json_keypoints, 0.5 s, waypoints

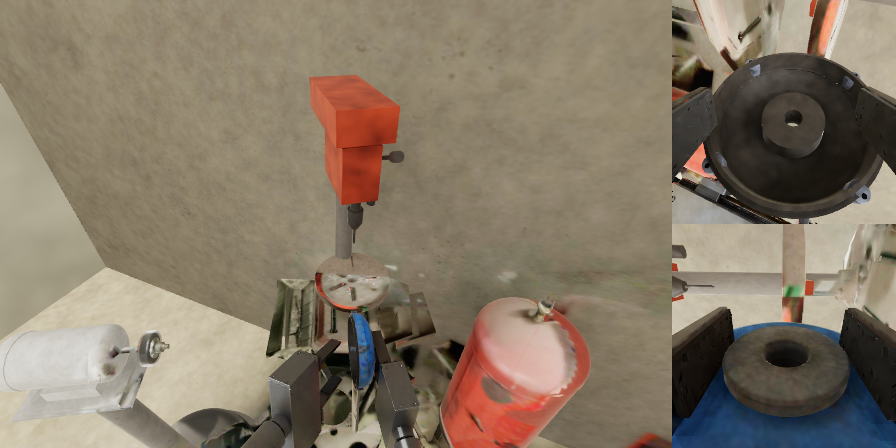R 473 -92 1053, 98 18 -1, -1 -1 -100, 61. L 429 1 1059, 81 -49 -32, 38 3 92, 81. Base. Camera 56 -2 1692, 81 0 -59, 0 -100 0
{"right": {"points": [354.4, -113.4, 1054.8, 472.9, -91.8, 1093.6, 472.1, -92.7, 1012.9]}, "left": {"points": [331.1, 59.2, 1097.2, 447.8, 2.1, 1105.6, 409.4, -0.9, 1012.4]}, "base": [0.0, 0.0, 0.000]}

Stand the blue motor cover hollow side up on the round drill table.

{"right": {"points": [354.4, -113.4, 1054.9, 472.9, -91.9, 1085.9, 472.1, -92.7, 1020.6]}, "left": {"points": [359.9, 15.5, 1094.6, 475.7, -43.2, 1102.7, 437.3, -45.5, 1009.7]}, "base": [0.0, -0.1, 0.000]}
